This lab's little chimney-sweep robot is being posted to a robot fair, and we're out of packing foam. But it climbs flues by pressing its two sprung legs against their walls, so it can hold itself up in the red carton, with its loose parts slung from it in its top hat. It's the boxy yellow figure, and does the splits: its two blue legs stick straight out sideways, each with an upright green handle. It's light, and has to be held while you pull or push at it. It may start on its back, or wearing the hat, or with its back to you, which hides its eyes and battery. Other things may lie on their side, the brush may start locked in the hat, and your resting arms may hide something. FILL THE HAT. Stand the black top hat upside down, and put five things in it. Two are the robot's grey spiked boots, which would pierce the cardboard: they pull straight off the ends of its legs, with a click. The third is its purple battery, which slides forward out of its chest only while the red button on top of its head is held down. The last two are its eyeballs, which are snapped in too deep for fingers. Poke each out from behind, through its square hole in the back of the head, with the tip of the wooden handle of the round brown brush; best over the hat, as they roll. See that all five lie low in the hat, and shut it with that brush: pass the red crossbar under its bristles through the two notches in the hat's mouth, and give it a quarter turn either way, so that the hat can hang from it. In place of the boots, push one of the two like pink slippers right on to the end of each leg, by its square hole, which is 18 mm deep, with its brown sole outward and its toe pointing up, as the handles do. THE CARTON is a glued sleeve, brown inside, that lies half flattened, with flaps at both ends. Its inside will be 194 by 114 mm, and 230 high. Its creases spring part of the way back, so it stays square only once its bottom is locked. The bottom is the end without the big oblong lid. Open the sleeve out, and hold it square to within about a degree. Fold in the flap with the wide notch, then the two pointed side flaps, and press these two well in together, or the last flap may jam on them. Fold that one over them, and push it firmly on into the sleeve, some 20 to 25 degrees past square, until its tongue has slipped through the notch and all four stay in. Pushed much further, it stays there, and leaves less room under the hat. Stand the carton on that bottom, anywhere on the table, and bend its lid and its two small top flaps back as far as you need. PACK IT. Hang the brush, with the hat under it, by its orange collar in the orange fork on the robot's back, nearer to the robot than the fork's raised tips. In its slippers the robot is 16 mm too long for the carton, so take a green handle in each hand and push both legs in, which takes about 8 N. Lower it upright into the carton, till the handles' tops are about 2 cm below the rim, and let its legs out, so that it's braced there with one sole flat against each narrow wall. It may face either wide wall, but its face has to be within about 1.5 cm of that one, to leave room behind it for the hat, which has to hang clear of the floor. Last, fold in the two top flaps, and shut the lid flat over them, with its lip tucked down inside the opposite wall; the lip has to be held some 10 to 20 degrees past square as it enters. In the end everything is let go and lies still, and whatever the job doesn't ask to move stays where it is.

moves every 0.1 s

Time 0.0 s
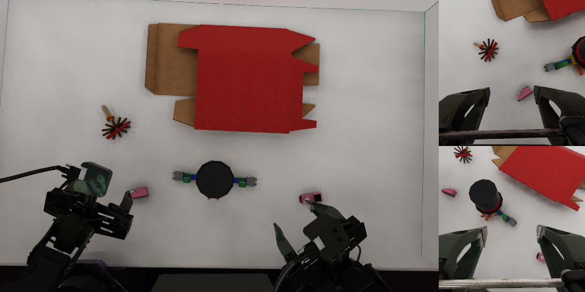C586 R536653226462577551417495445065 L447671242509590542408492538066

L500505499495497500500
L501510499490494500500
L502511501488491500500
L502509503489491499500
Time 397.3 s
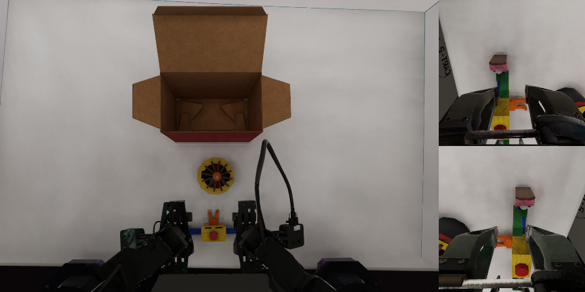C586 R514698215483599501498498600036 L483704214514599504502503400039

R512510492497501496500
R512510492497501496500
R512510492497501496500
R512510492497501496500
R512510491496501496500
R512510491496502496500
R512510492496501496500
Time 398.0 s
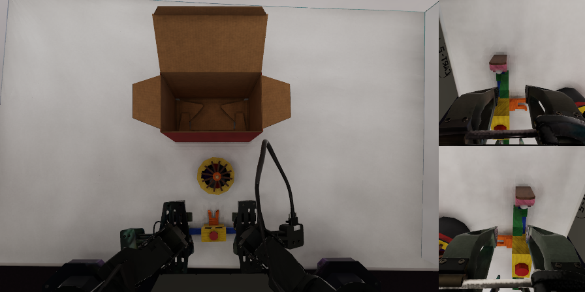C586 R513698215483599501498498600036 L483704214514599504502503400039

R513510492497501495500
R512510492497501495500
R512510492497501496500
R512510491496501496500
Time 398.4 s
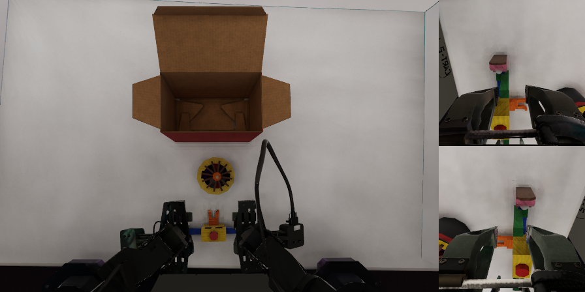C586 R514698215483599502498498600036 L483704214514599504502503400039

R512510491496501496500
R514512490496501495500 L498501498
R516514489496501494500 L497502496499500500500
R517515489495502493500 L497503494
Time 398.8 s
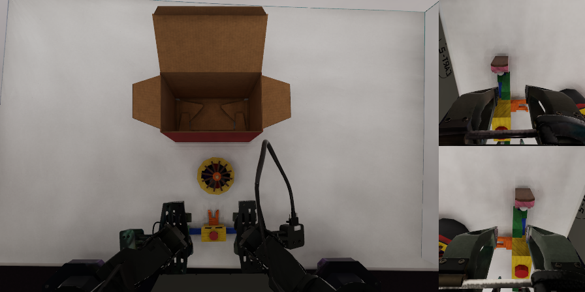C586 R514699215484599501498498600036 L482704214513599503503503400039

R516514489495501494500 L498502496
R517514488495501494500 L498502496499501500500
R518515488495502494500 L499501496
R519515488495502493500 L498502495498501500500
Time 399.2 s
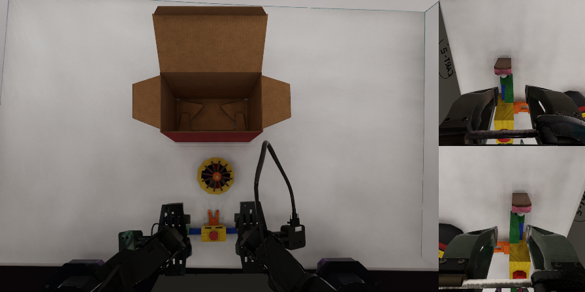C586 R515700214486599500498500600036 L482705213514599502502502400039

R516513489496502494500 L499501497
R515511490496501495500 L499501498
R514511489496501495500
R514511490496501495500
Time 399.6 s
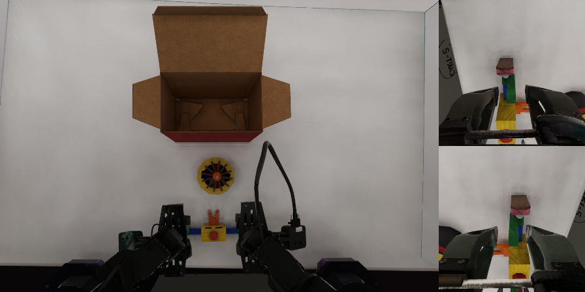C586 R516701214487599500499500600036 L482705212514599501502501400039

R513511491496501495500
R513511490496501495500
R513511491496501495500
R513510490496501496500
R513510490496501496500
R513510491497501496500
R513510491497501496500
R512509491497501496500
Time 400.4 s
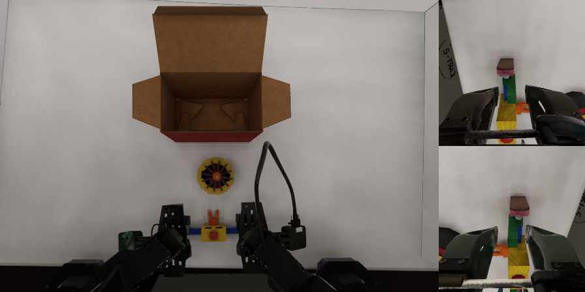C586 R516701214487599499499500600036 L481705212514599501502501400039

R513509491496501496500
R513509491496501495500
R513509492497501495500
R512509491497501496500
R511509492497501496500
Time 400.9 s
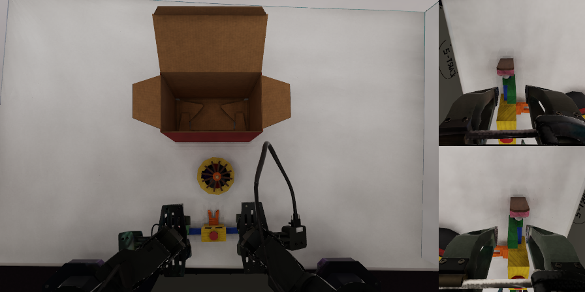C586 R516701214487599499498500600036 L481705212514599501502501400039

R512509491496501496500
R512509491496501496500
R512509491497501496500
R511509492497501496500
R512509492497501496500
R512509491496501496500
R512509491496501496500
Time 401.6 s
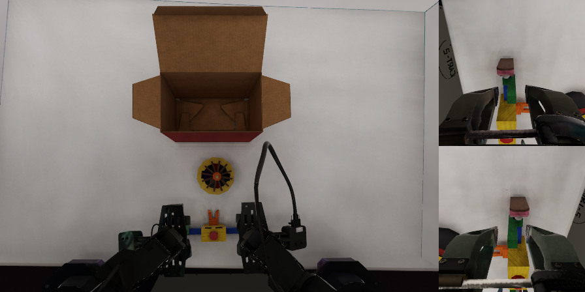C586 R516701214487599499498501600036 L481705212514599501502501400039

R512509491497501496500
R512509492497501496500
R512509492497501496500
R512510492497501496463 L499500501500499500461
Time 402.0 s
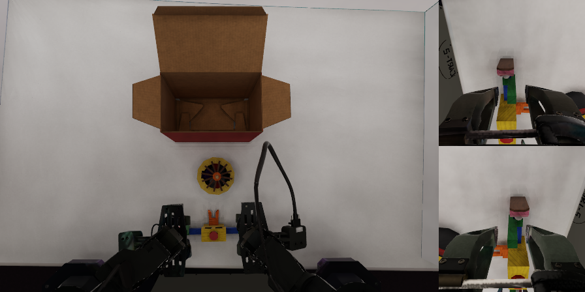C586 R516701214487599499498500600030 L481705212514599501502501400032

R512509492496501496463 L499500501500500500461
R512509491496501496477 L499500501500500500476
R513510491496501495489 L500500501500500500490
R512509491497501496489 L500500501500499500489
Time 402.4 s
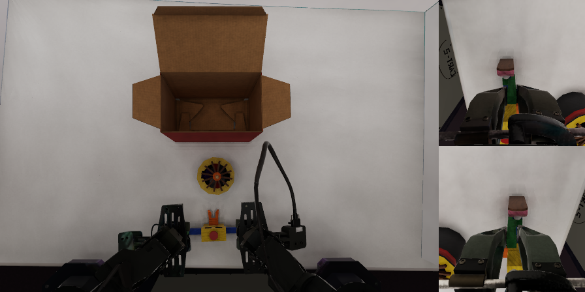C586 R516701214487599499498500600012 L481705212514599501502500400012

R512509491496501496489 L500500501501500500490
R512509492497501496490
R512509491497501496490
R512509492496502496490
R513509491496501495490
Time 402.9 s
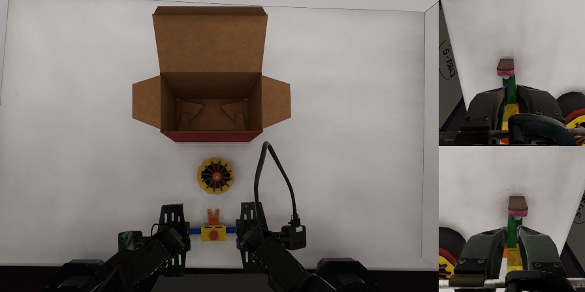C586 R516701214487599499498500600012 L481705212514599501501501400012

R512509492497501496490
R513509492497501496490
R512509492496501496490
R513510491496502495490
R513510491496502495490
R512509492497501496490
R513509491496501496490
R512509492496501496490
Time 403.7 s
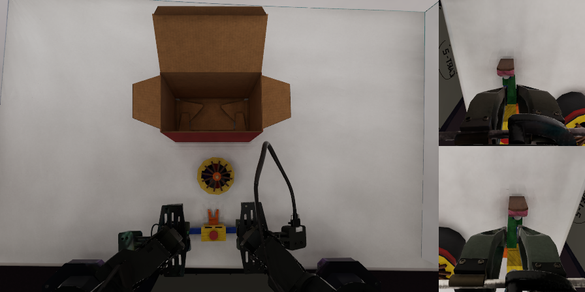C586 R516701214487599499498500600012 L481705212513599501502501400012

R513510491496501495490
R513509491497502496490
R512509491497502496490
R513510491496501495490
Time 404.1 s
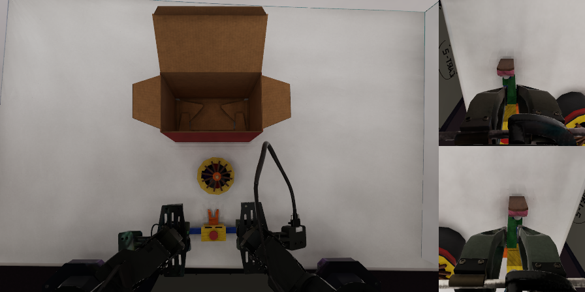C586 R516701214487599499498500600012 L481705212513599501502501400012

R513509492496501496490
R512509492497502496490
R512509492497502496490
R513509492496502496490
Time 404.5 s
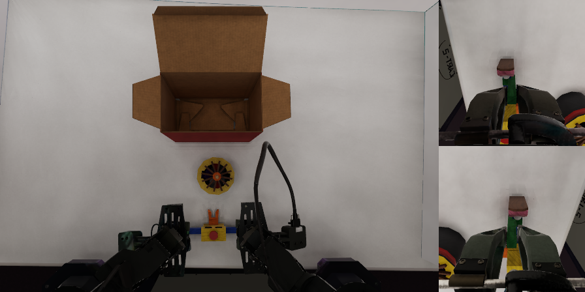C586 R516701214487599499498500600012 L481705212513599501502501400012

R513509491496501495490
R512492494496501496490 L501482502
R512475497497502496490 L500465504
R513468506497502496490 L502457513
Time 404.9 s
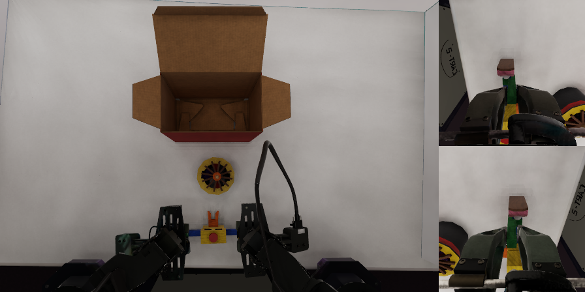C586 R516695214487599499498501600012 L481699212513599501502501400012

R515469514497502496490 L504458522
R516480520497503495490 L505469527
R515489519497503496490 L504478527
R514497516497503496490 L503486524
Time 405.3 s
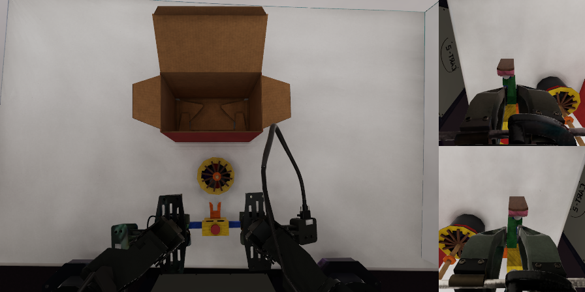C586 R517685221487599499498501600012 L483689219513599501502501400012

R514500513497503496490 L503489521500501500490
R513504508497503496490 L503492515
R512506507497502496490 L502495513
R511508507497502496490 L501496513
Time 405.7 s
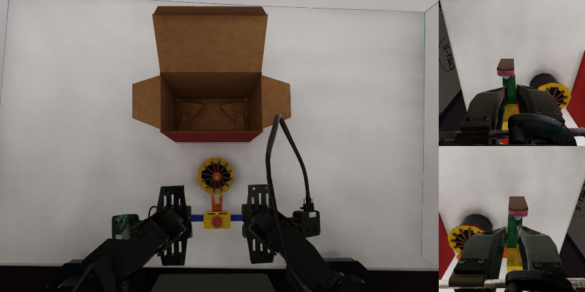C586 R518683225487599499499501600012 L483687223513599501501501400012

R510508507497502496490 L500497513
R511509507497502496490 L500498513
R511509506497502496490 L500498512
R510509506497502496490 L500497512
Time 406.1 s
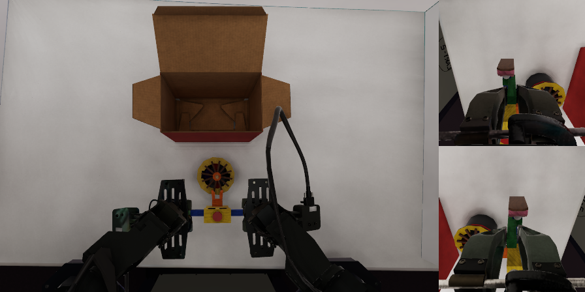C586 R518683227488599499499501600012 L484687226513599501500501400012

R510509505497501496490 L499498511
R511509503497501496490 L500497509
R510509501497502497490 L500498506
R510509499497502497490 L499498505
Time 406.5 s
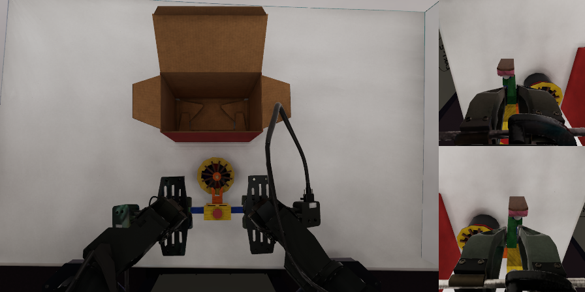C586 R518683229488599499499501600012 L484687227513599500501500400012

R510509499497502497490 L499498505
R510510498496502497490 L499498505
R510510498497502496490 L499498505
R510509499497502497490 L500498505
R511509499497502496490 L499498505
R510509499497502497490 L499497505
R510509499497502497490 L499498505
R510509498497502496490 L499497505
R510509499497502497490 L500497505
R511509499497502496490 L500497506
R510509498497502496490 L500498505
R510509499497502497490 L499497506
R510509499497502497490 L500497505
R510509498497502496490 L500497505
R510509498497502496490 L500498505
R510509499497502497490 L500497505
R510509499497502497490 L500498505
R510509499497502497490 L500497505
R510509498497502496490 L499498505
R511510498497502496490 L500497505
R510509499497502497490 L500497505
R510509498497502497490 L500497505
R510509498497502497490 L500497505
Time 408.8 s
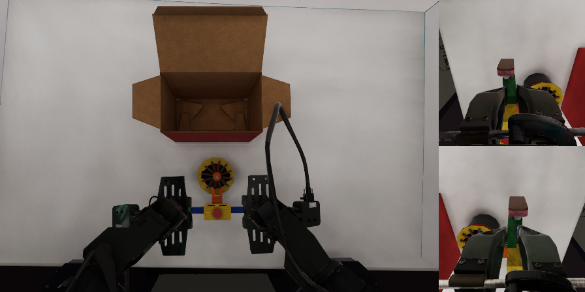C586 R518683229488599499499501600012 L483687227513599500501500400012

R510510498497502496490 L500497505
R510509498497502496490 L500497504
R510509498497502496490 L500499504
R511510498496502496490 L501498503
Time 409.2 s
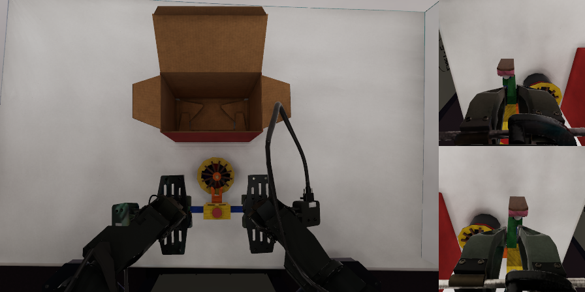C586 R518683229487599500499500600012 L483687228513599500500500400012

R511510497496502496490 L500499503
R511510497496502496490 L500499503
R511512502496501496490 L501500508
R511512509497501496490 L501501514
R511512511497502496490 L501500517
R510511512496502496490 L501499517
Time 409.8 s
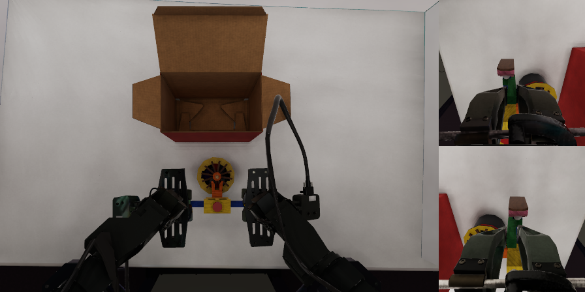C586 R518684233488599500500500600012 L483687232513599500500500400012

R510510507496501497490 L501499512
R510510506496501497490 L502498511
R510511505496502497490 L502498511
R510511506497502496490 L501499512
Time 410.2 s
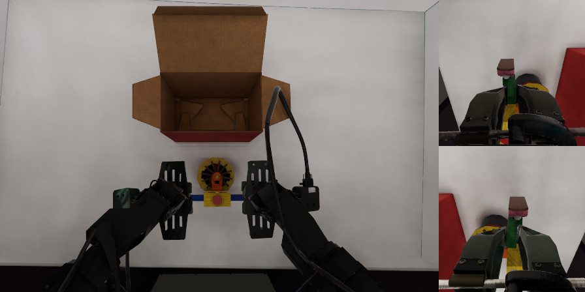C586 R518684236488599500499500600012 L483688235512599500500500400012

R510510504497502496490 L502498509
R510510503496502496490 L503497508
R510510504496502497490 L502497509
R510510505496502497490 L502498510
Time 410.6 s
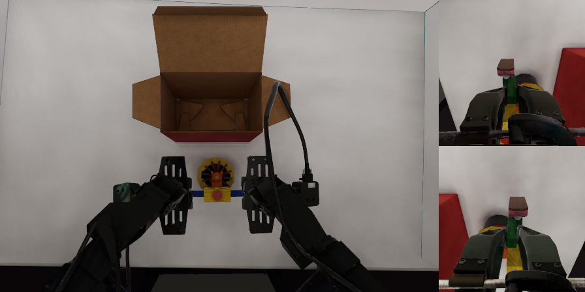C586 R518684239488599500499500600012 L483688237512599500500500400012

R510510502496502497490 L503498508
R509510500496502497490 L503498506
R509510499497501497490 L503497504
R508509498497501497490 L503497503
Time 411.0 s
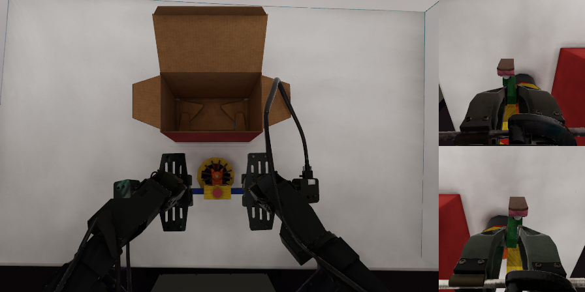C586 R518684240488599499499500600012 L484688238512599499500499400012

R509510498497502497490 L503497503
R509510497496502497490 L502497503
R509510497496502497490 L502497503
R508509498497502497490 L503497502
R509510497497502497490 L503497502
R509510497497501497490 L503497503
R509510497497501497490 L503497502
R509510497496502497490 L503497503
R509510497496502497490 L502497503
R508510497497502497490 L502497502
R509510497497502497490 L503497503
R509510497497501497490 L503497503
R509509497497501497490 L503497503
R509510497496502497490 L502497502
R509510497497502497490 L503497502
R509510497497502497490 L503497503
R509510497497502497490 L502497502
R509510497496502497490 L502497502
R509510497496501497490 L502497502
R509509497497502497490 L502497502
R509509497497502497490 L503497503
R509509497497502497490 L503497502
R509510497496502497490 L503497502
R509509497497502497490 L503497502
R508505497497501497490 L502493501
R508500497497502497490 L503488501
R509494497497502497490 L503483501
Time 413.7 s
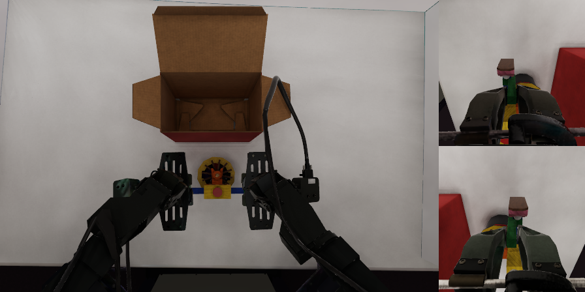C586 R518683240489599499499501600012 L484686239512599499500499400012

R508491497497502497490 L502480500
R507484497497501498490 L501473500
R506478496497501498490 L501466499
R506473496497502498490 L501462499
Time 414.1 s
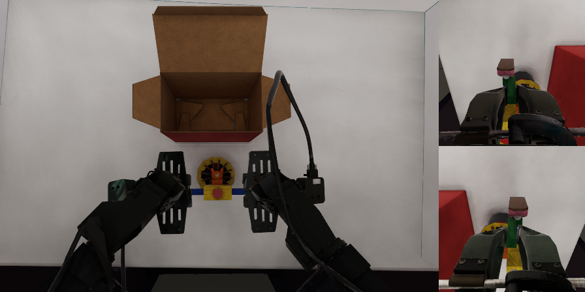C586 R518674240489599499499501600012 L484678239512599499501499400012

R506473496497502498490 L502461498
R506475497497502497490 L501464498
R506477497497502497490 L501467498
R505488498498502498490 L501478499
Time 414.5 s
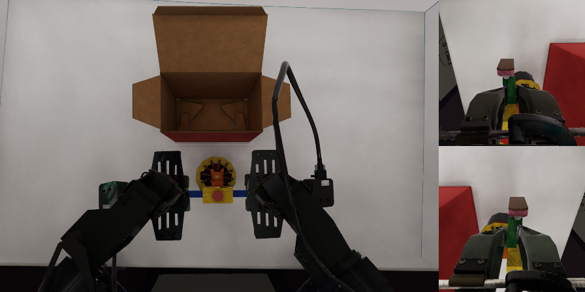C586 R518664240489599499499501600012 L484667238513599499501499400012

R505499498498502498490 L502488499
R506505498497502497490 L502494499
R506506499497502497490 L501495499
R505506499497502498490 L501496499
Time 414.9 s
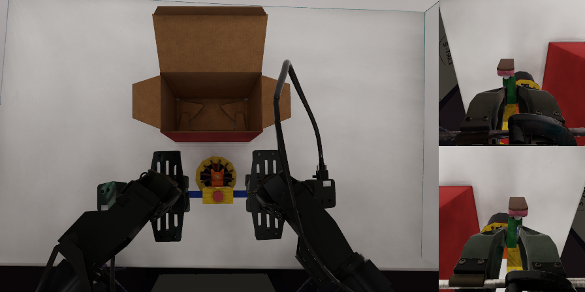C586 R518663240489599499499501600012 L484666238513599499501499400012

R505507498497502498490 L501496499
R505507498497502498490 L501496499
R505507498497502498490 L501496499
R505507498497502498490 L501496499
R505507498498502498490 L501496500
R505507498497502498490 L501496499
R506507498497502497490 L501496499
R506507498497502497490 L501496499
R505507498497502498490 L502496500
R505507498498502498490 L501496499
R506507499497502497490 L501496499
R506507498497502498490 L501496499
R506507498498502498490 L501496499
R506507498498502498490 L501497499
R505507498497502497490 L502497499
R506508497497502497490 L502497499
R506508498497502497490 L501497499
R506508498497502498490 L501497499
R505508498497502498490 L501497499
R505508499497502498490 L501497499
R505508498497502497490 L502497499
R506508498497502497490 L501498500
R506508498497502497490 L501498500
R505488499498502497490 L500477501502500499490
R504467501499502497490 L500457502
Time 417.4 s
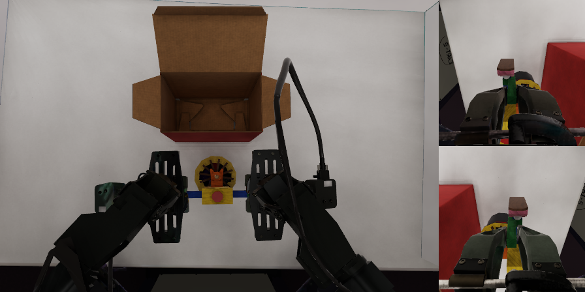C586 R518658240489599499499501600012 L483662239512599500501500400012

R502454501499502498490 L499444502503500499490
R502452501499502498490 L499441501
R501451502499502498490 L499442501502500499490
R500451502499502497490 L499441500503500499490
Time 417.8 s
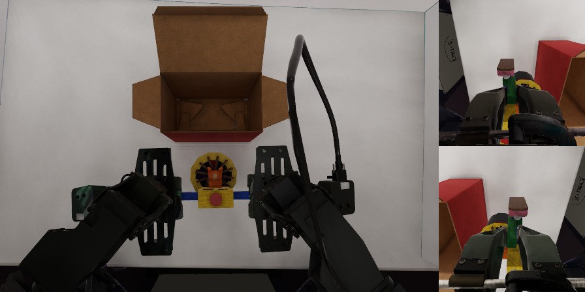C586 R517639241489599501499499600012 L482642239512599503501503400012

R500453503499502497490 L498444501
R499456504499503498490 L499446502
R500464511499503498490 L499454508502501500490
R499472517499503497490 L500463513
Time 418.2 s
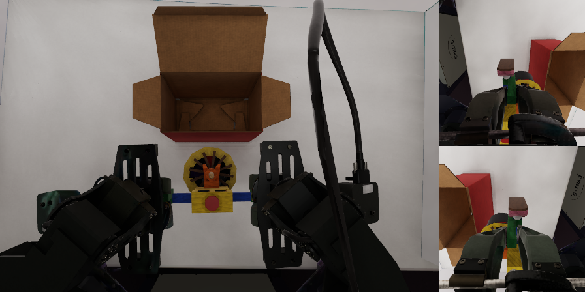C586 R516620242488599504499496600012 L481624241512599506501506400012

R500483526499502497490 L501475523502501500490
R501491533499502497490 L501481530502501499490
R502501540499502497490 L502491537502501499490
R502507544499503497490 L502496541503501499490
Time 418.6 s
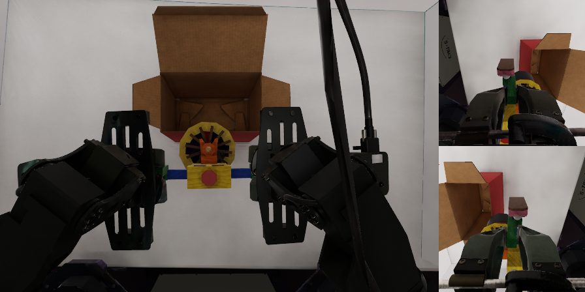C586 R515614253488599507498493600012 L480618251512599509502508400012

R503510532499503497490 L503500529
R503512531499502497490 L503500528
R504511534499502497490 L503500530501501499490
R503512528498502497490 L503501524
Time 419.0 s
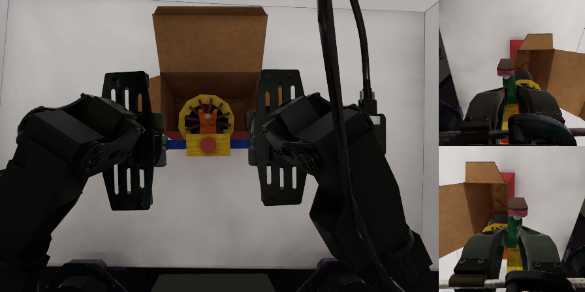C586 R514614263489599509499491600012 L480618261512599510501510401012

R503513525498502498490 L504501521
R504513524497502498490 L504501521
R505513525497502498490 L503501521501500499490
R505512519497502498490 L503501516
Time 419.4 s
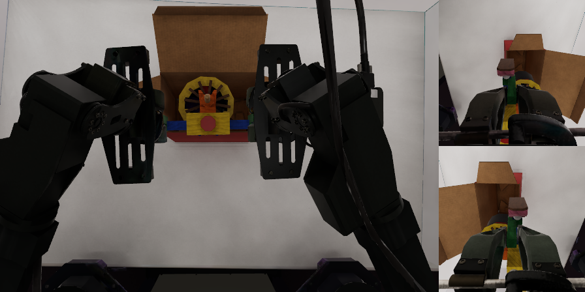C586 R514615270489599509498490600012 L480618268512599511502511401012

R504512516497502498490 L503500513
R504512514497503498490 L503500512
R504512513497503498490 L503500510
R504512513497502498490 L503500509
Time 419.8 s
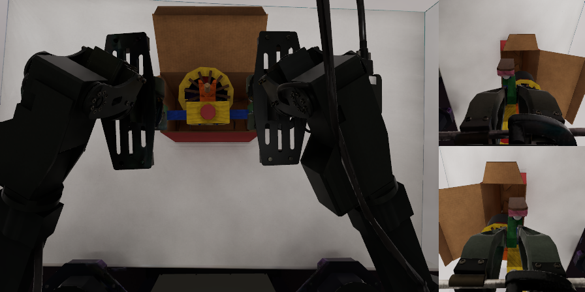C586 R514615274489599510498490599012 L480618272512599511502511401012

R505512512497502498490 L503501509
R505512511497502498490 L504499508
R505512511497502498490 L503500508
R505511508497502498490 L502499505
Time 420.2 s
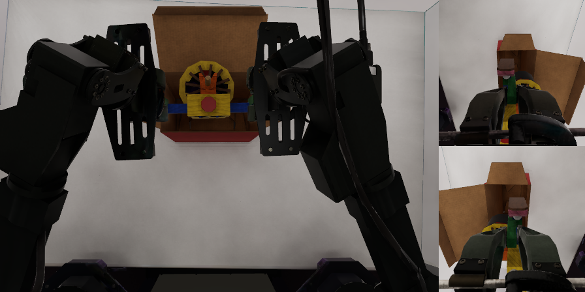C586 R515616276489599510498490599012 L480619274512599511502511401012

R504512506496502498490 L503499503
R504511505497502498490 L503499501
R504511504497502498490 L503499501
R505510504497502498490 L503499500
